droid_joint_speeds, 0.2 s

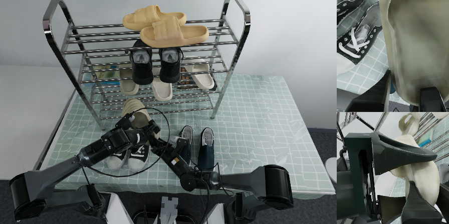R joints 79 85 -42 54 -47 13, 218 69 242, 74 67 -13, 33 -52 -79, 27. L joints -51 64 -62 17 54 -100, 227 88 247, 51 -32 -80, 45 -69 56, 94. Camera -113 10 907, 57 1 -82, 5 -100 3

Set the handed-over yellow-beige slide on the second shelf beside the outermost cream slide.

[-0.02, 0.02, -0.04, 0.04, 0.06, -0.04, 1.00, -0.08, -0.08, -0.09, 0.03, 0.20, -0.03, 0.00]
